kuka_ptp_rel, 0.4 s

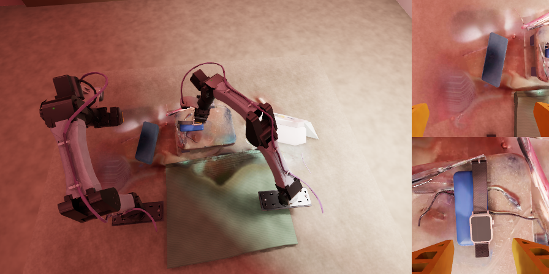R joints 35 139 130 -66 -17 -50, 406 30 86, 3 38 -92, 100 -5 1, 51. L joints 13 78 98 -83 5 11, 280 359 301, 46 1 -89, 2 -100 0, 93. Camera -161 27 948, 46 -3 -89, -9 -100 -2

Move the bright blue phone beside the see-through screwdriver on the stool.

R: PTP_REL {A1 -0.18, A2 0.13, A3 0.39, A4 -0.36, A5 -0.06, A6 -0.19}
R: GRIP(49.5)
